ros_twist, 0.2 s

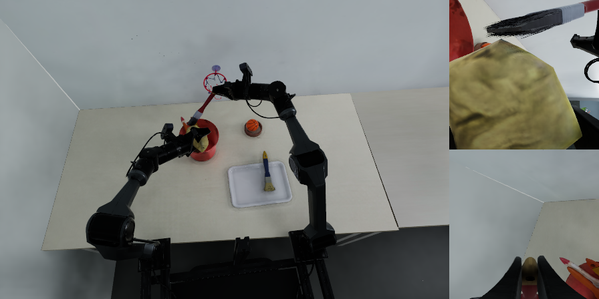R 519 22 340, 33 91 -24, 35 -36 -86, 12. L 369 90 255, 56 -72 -40, 6 -45 89, 85. Camera -118 12 1071, 47 -1 -88, -5 -100 -2

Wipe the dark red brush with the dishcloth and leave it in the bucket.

right_twist: {linear: {x: -0.003, y: 0.000, z: 0.000}, angular: {x: 0.00, y: 0.00, z: 0.00}}
right_gripper: {position: 0.000}
left_twist: {linear: {x: 0.002, y: 0.002, z: 0.000}, angular: {x: 0.02, y: -0.02, z: 0.07}}
left_gripper: {position: 0.070}
